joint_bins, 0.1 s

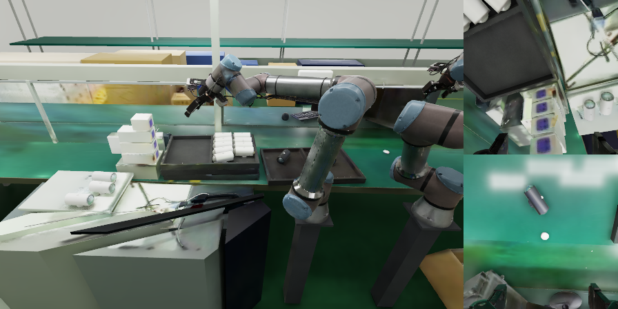R joints 45 -127 110 -95 -71 -42, 373 -331 381, 50 -3 -87, -1 100 -5, 88. L joints 142 -99 106 -137 -78 -14, 196 832 355, 22 63 -74, -95 33 0, 88. Camera -861 599 796, 85 4 -53, 5 -100 0

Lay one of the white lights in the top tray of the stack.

128 128 128 128 128 128 255 129 129 128 127 127 129 247
